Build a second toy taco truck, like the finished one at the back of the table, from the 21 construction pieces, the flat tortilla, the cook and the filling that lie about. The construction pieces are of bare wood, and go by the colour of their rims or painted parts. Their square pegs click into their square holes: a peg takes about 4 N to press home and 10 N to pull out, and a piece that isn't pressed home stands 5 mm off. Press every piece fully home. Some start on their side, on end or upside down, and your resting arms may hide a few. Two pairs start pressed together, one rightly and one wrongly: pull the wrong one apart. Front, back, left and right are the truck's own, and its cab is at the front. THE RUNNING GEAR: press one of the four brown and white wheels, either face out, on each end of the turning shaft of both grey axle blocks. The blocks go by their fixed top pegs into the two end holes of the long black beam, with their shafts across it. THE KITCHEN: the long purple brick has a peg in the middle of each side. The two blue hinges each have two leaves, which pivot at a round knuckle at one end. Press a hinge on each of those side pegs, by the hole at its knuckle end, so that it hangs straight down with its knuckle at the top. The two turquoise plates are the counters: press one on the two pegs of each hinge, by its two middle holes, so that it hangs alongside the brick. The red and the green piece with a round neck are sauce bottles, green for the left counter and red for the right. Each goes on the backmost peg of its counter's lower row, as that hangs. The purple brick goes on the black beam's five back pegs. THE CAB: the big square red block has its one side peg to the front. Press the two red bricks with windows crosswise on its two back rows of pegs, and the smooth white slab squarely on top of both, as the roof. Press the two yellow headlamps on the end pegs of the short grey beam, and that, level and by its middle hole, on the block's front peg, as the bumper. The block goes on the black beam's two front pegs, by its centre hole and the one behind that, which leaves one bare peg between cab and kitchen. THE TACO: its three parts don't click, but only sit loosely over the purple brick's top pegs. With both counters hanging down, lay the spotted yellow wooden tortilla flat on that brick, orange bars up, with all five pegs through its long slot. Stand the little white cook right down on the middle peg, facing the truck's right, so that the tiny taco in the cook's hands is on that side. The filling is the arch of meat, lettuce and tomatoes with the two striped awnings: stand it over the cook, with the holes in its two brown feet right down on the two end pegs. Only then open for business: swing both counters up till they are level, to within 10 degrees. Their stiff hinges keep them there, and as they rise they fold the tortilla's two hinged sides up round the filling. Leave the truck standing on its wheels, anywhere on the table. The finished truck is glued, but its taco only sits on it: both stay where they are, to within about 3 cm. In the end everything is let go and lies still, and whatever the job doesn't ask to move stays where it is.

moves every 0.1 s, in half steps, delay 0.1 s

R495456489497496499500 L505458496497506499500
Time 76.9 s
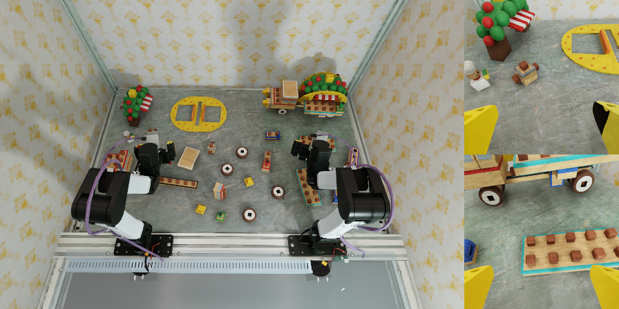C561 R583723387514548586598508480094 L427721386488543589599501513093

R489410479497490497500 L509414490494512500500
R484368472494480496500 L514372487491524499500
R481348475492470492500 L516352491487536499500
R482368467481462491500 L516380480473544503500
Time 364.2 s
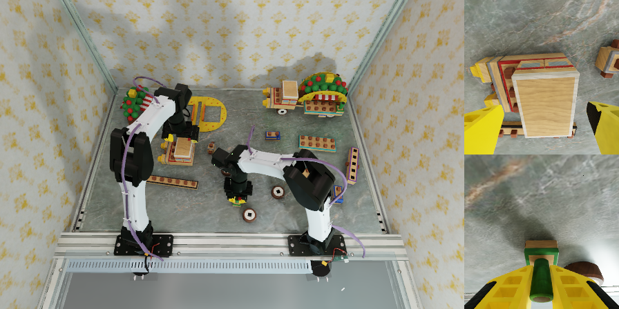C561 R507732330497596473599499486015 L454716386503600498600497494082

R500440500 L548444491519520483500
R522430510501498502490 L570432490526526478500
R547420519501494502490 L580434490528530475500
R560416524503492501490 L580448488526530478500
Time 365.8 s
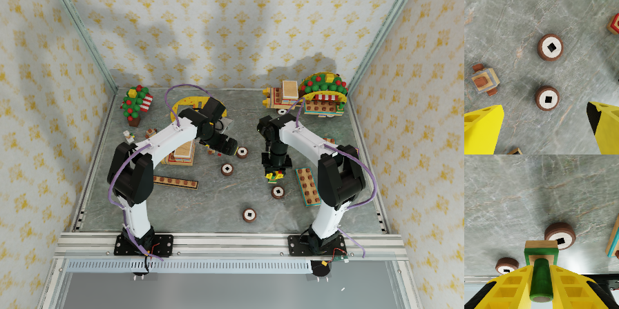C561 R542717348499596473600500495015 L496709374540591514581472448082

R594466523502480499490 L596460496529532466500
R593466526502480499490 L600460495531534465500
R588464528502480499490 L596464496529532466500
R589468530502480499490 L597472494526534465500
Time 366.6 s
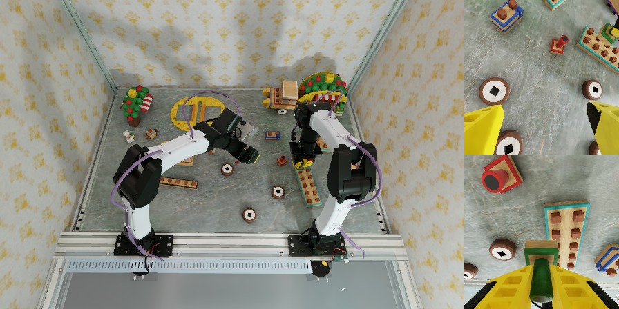C561 R568715359500597476600501504015 L520708369564576513556465425082

R535494505495486498490 L599516488518528475500
R533494506497488499490 L596522490517520478500
R534494509497490499490 L595524493515514483500
R535496511499492498490 L595528494513508486500
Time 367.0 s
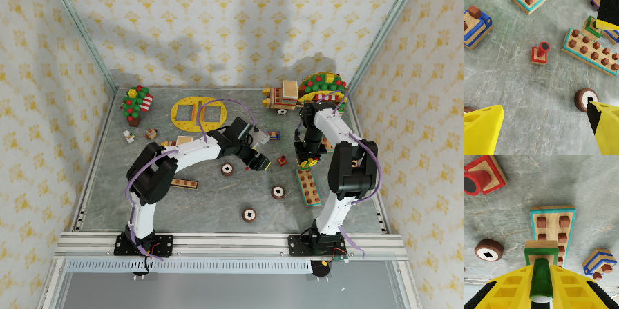C561 R573716360502597474600501509015 L532715365570571508546464419082

R529494512499494498490 L576514500512504486500
R527494512501494497490 L565514514513500486500
R529494516502494499490 L554514525515498485500
R529496518 L550524526516496487500
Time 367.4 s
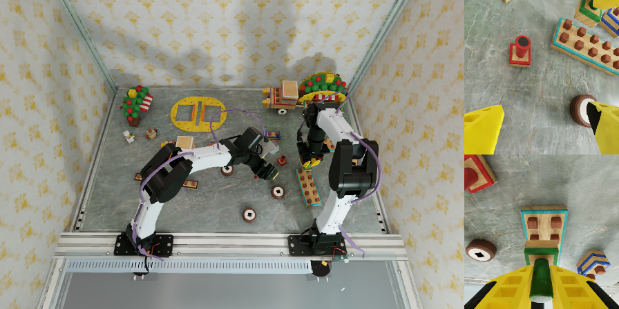C561 R575717360502596473599501511015 L540724361571571504541463417082

R527496519 L547528524512496488500
R523494518504496498490 L542516517512498488500
R519502518506496498490 L536500517512498488500
R516508517506496498490 L528488521513498490500
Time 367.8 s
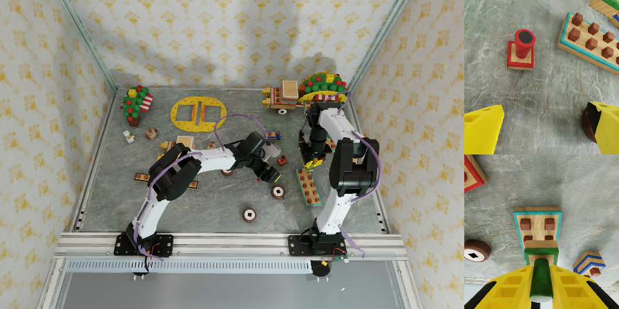C561 R577718360502596472599501512015 L543731361571570505542463417082

R515514515 L524484520513498490500
R515512509 L523486518511498491500
R513516505 L522486517511498491500
R514516503 L520488516510498493500
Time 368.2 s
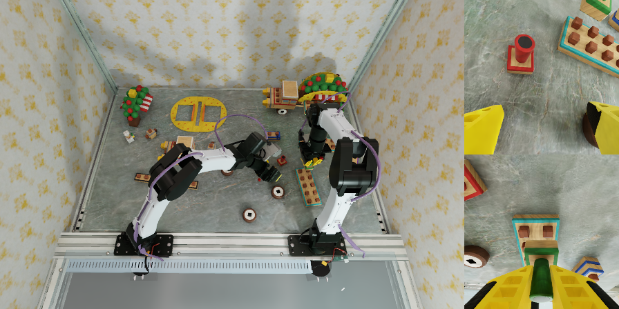C561 R578720362503597474599501513015 L544730362572569506541464417082

R514518503 L519490514508498494500
R514520503 L515492509507500495500
R514514503 L510490509505500496500
R514510503 L507488506
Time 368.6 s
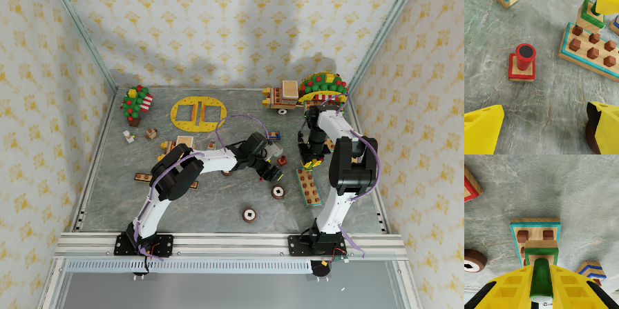C561 R578722362503597474599501513015 L546730363573567508541466416082

R514504503 L503492503
R514502503 L501496502
R513500501
R513500501
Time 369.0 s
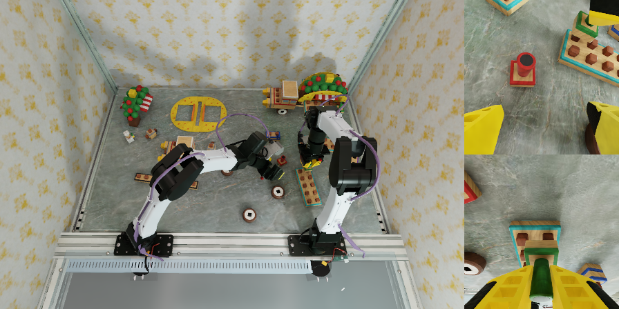C561 R578723362503597474599500513015 L546729364574566509541466415082

R512500502
R507500501
hold
hold
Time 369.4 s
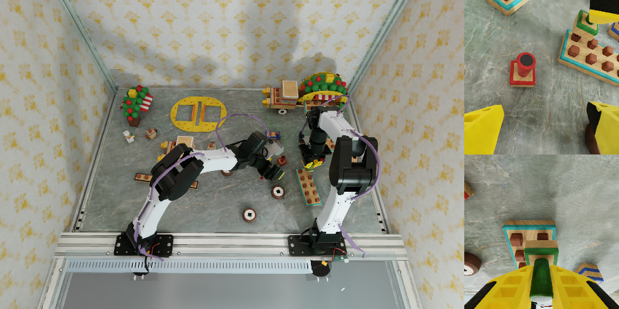C561 R579724362504596474599500513015 L546729364574566509541466415082

hold
hold
hold
hold
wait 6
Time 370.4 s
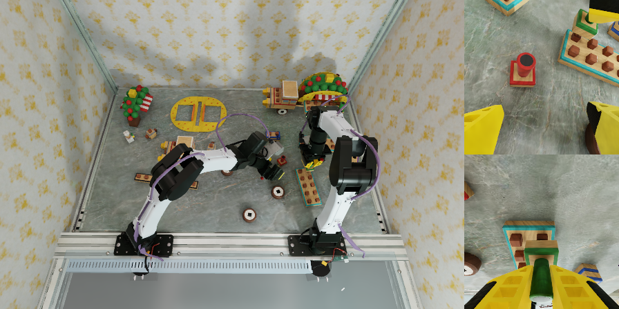C561 R579723362504597474599500514015 L547729364574566509541466415082

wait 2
R501506497503502501490
R502510495
R502512495
R500512496
R498508496
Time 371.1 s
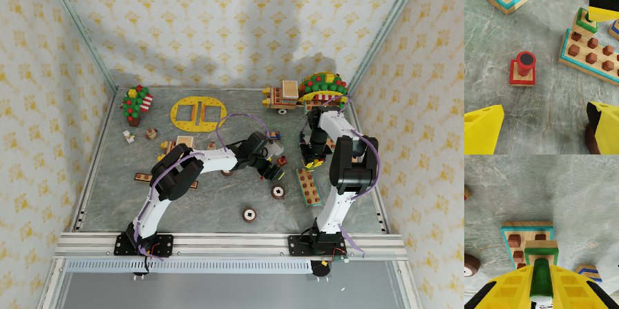C561 R580724362504597474599500513015 L546729364574566509541466415082

R498508496
R498508494
R498508494
R498504496
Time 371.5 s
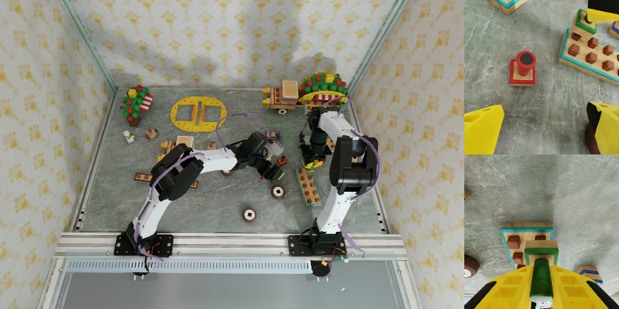C561 R580725362504597474599500513015 L546729364574567509541466415082

hold
R499496503
R498496501
R498494501
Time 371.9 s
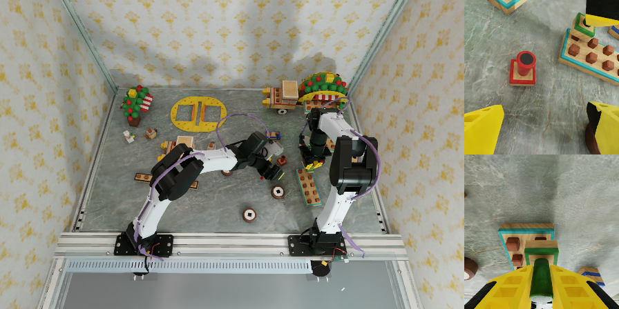C561 R580726362504597474599500513015 L546729364574567509541466415082

R498494501
R500494500
R500494500
hold
hold
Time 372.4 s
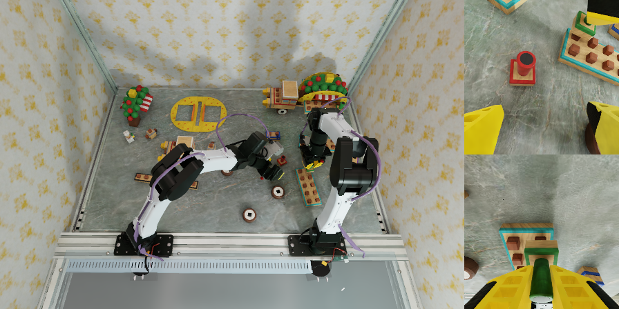C561 R580725362504597475599500513015 L546729364574567509541466415082

hold
hold
R497500499
R495500498500498500490
R495500498
R495500498
R495500498
R495502498
R496500500
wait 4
R497500503
R497500503
R497500503
hold
hold
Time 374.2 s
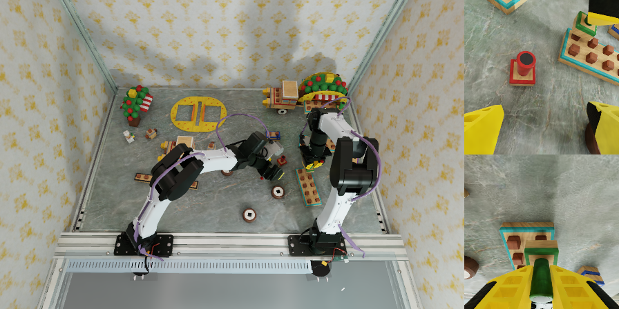C561 R580725362504597475599500513015 L546729364574567509541466415082

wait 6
R500500504
hold
hold
hold
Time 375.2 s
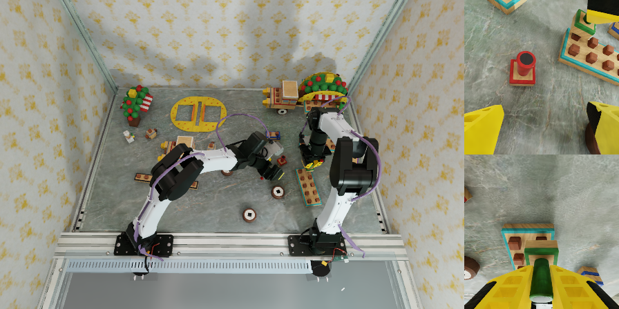C561 R580724362504597476599499514015 L546729364574567509541466415082

hold
R501504497
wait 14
R500512496494498500490
R500522494489498500490
R500522494489500500490
R501512497
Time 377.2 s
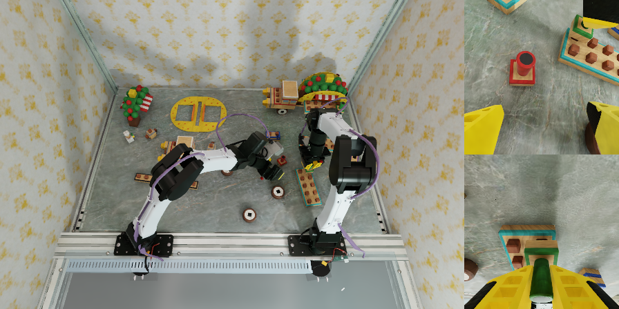C561 R580727362504596473599500514015 L546729364574566509541466415082

hold
R500504500
R501510502
R499512503
R500514504
R500516504
R499518507
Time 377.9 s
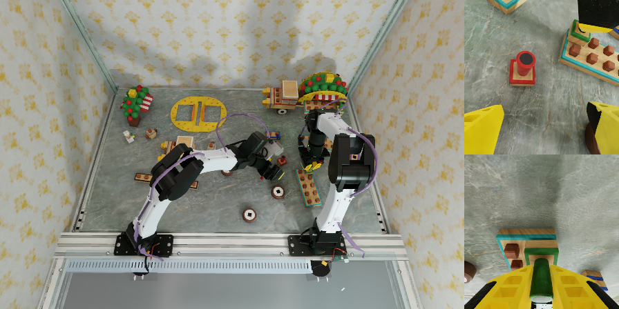C561 R580728362504596471599500514015 L546729364574566509541466415082

R499516507
R499516507
R499516507
R499516507
R499508503
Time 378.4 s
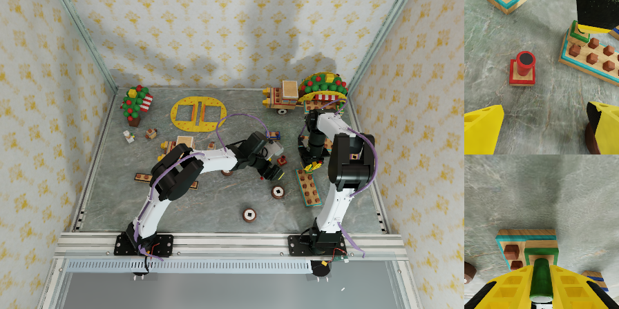C561 R580728362504596471599500513015 L546729364574566509541466415082

R500500500
hold
hold
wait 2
R500502500500498500520
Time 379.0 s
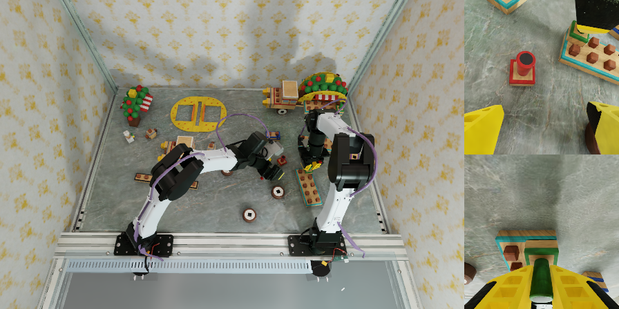C561 R580729362504596471599500513015 L546729364574566509541466415082

R500502500500498500520
R500502500500498500517
hold
R499496498
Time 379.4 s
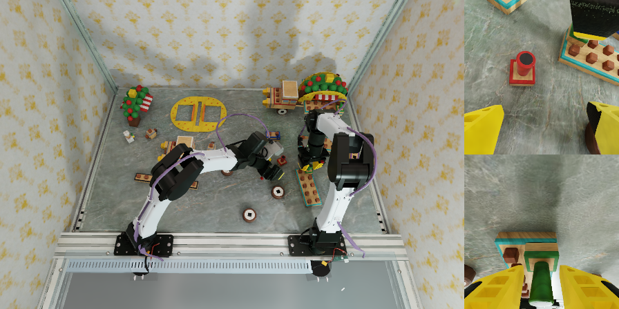C561 R580729362504596471599500513034 L546729364574566509541466415082

R499496498
R498482501 L488472498
R498466505 L474446496
R498454510 L465422493
R498442512 L443412489
R496438506 L420426490
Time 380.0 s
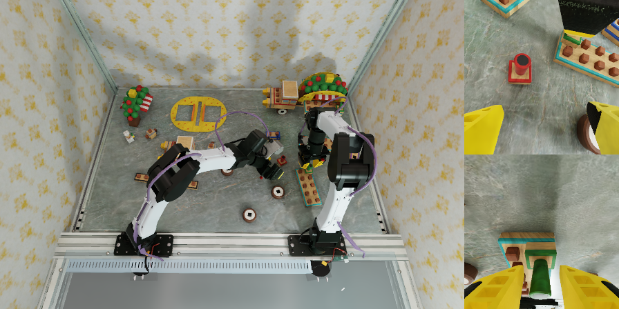C561 R580727364504596473599500514034 L545723363574566509540466415082

R496438500 L401456487
R493446494495510498500 L394486486496498506500
R490456491495520498500 L395500482496500506500
R487464490497528497500 L396502479
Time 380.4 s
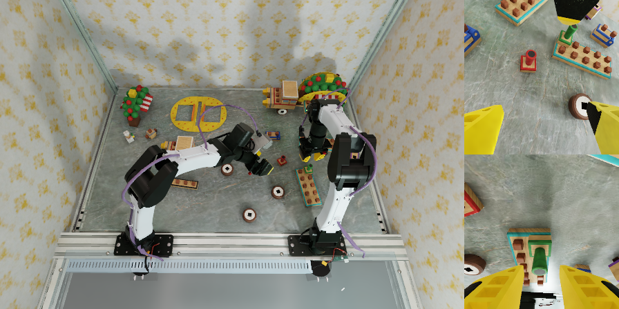C561 R579720367504597475599499513034 L532714362575565510541466415082

R490470491497524499500 L428500485
R485470495501528497500 L433510485
R480470498503532497500 L429524482
R477466501506536498500 L418536480
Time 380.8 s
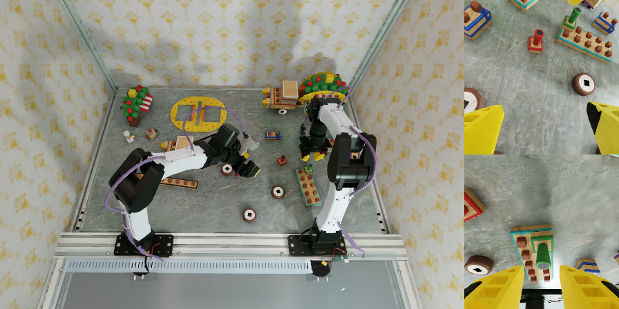C561 R579719367503597474600498503034 L520715360574567509541466416082

R470464506507544497509 L443516494
R468462507509550496509 L477494501506502493500
R465462509511554495500 L496482502507504491500
R461462510512558497500 L498484501508502492500
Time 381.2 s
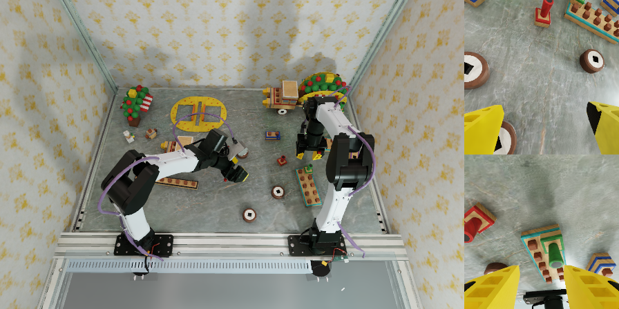C561 R575718368501597476599495486043 L512721358572569507542464417082

R462462514516560496500 L498486501506500493500
R462460518517560495500 L496486502506500493500
R462460523522560495500 L496490502
R461462525524560494500 L496494502
